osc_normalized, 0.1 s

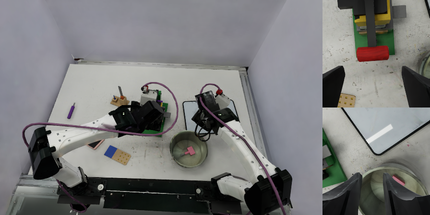R 270 -218 168, 58 -10 -81, -51 -82 -26, 28. L 259 16 187, 71 -14 -69, -21 -98 -2, 81. Camera -152 -48 935, 54 1 -84, 3 -100 1

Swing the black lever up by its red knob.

[-0.075, 0.035, 0.009, 0.012, 0.086, -0.073, 0.38, 0.003, 0.006, 0.003, -0.004, -0.002, 0.000, -0.76]
